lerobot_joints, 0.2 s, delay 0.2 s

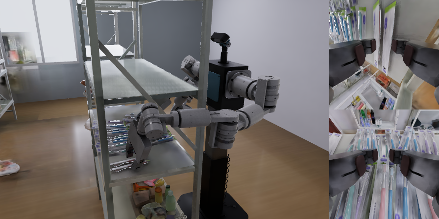R joints 128 -109 24 107 -23 -116 -126, 570 -109 81, 79 0 -61, -1 -100 -2, 45. L joints 1 66 -6 -29 63 -84 -15, 673 242 34, 8 -55 -83, -13 82 -56, 57. Camera 892 1350 733, -32 -88 -34, -94 34 0
{"right_j1.pos": 127.9, "right_j2.pos": -109.0, "right_j3.pos": 23.8, "right_j4.pos": 107.2, "right_j5.pos": -23.0, "right_j6.pos": -116.5, "right_j7.pos": -125.7, "right_grip.pos": 45, "left_j1.pos": 0.9, "left_j2.pos": 66.1, "left_j3.pos": -5.7, "left_j4.pos": -29.3, "left_j5.pos": 62.6, "left_j6.pos": -84.5, "left_j7.pos": -14.8, "left_grip.pos": 56}

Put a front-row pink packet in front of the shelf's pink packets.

{"right_j1.pos": 129.5, "right_j2.pos": -112.7, "right_j3.pos": 23.2, "right_j4.pos": 106.9, "right_j5.pos": -21.2, "right_j6.pos": -124.3, "right_j7.pos": -124.7, "right_grip.pos": 45, "left_j1.pos": 2.9, "left_j2.pos": 62.2, "left_j3.pos": -10.1, "left_j4.pos": -29.8, "left_j5.pos": 58.3, "left_j6.pos": -84.8, "left_j7.pos": -11.7, "left_grip.pos": 77}
